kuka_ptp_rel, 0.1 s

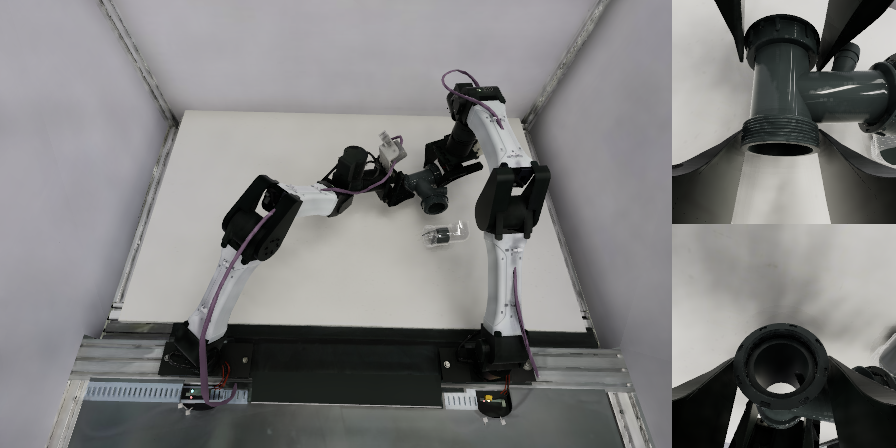R joints 4 142 138 -84 0 72, 471 -237 83, 3 -1 -100, -93 -37 -3, 68. L joints -38 140 92 34 32 -4, 441 -158 71, 31 -93 -19, -92 -35 18, 57. Camera -120 20 846, 49 1 -87, 2 -100 0

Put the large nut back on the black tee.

R: PTP_REL {A1 0.55, A2 1.10, A3 2.35, A4 -0.85, A5 0.55, A6 0.36}
R: GRIP(27.3)
L: GRIP(16.7)
